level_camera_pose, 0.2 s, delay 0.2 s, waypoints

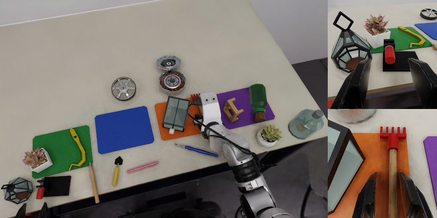R 126 695 360, -15 63 76, 98 -1 20, 30. L -337 659 70, -6 16 98, 100 1 6, 48. Camera 712, 0 88 48, 100 0 0
R532674340485563576598499520030 L416665268494516598600501506048

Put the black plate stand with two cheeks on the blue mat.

R533667336485563576598499520030 L416666276493517598600500507036
